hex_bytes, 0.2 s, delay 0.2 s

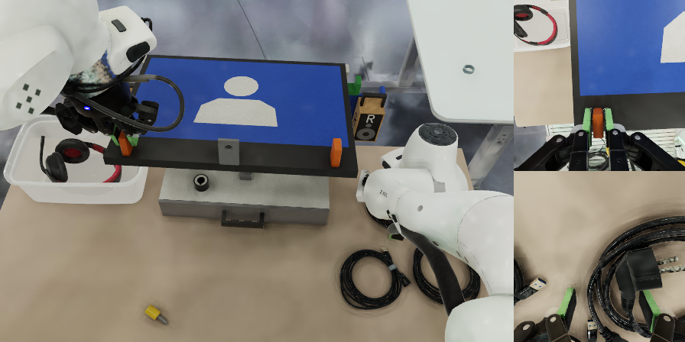R 341 1001 552, 1 100 0, 29 0 96, 72. L -200 545 451, 2 98 21, 100 0 -7, 13. Camera 1009, 0 82 58, 100 0 0

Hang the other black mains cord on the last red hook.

7FF7F67F1800800800D5E800800800800800800FEE
